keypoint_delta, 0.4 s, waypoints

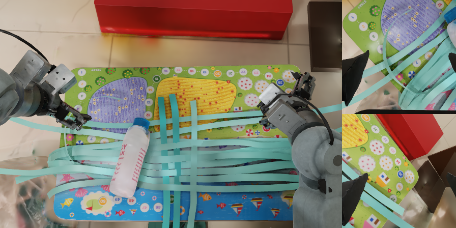R 246 977 484, -5 65 76, 61 -58 54, 92. L -214 977 440, 32 89 32, 72 -1 -70, 92. Camera 1108, 0 92 39, 100 0 0

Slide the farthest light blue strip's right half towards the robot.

R500499500498502497503496502 L502493503504500499498498506
